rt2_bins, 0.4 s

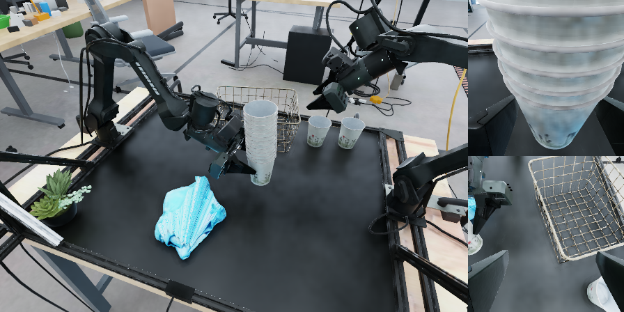R 110 -184 234, 5 71 -70, 100 -8 -1, 79. L -58 -78 122, -11 -95 -30, -99 11 0, 65. Camera -550 -184 593, 70 24 -67, 32 -95 0

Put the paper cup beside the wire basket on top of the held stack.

0 187 98 76 129 130 106 1 128 128 128 128 128 128 60
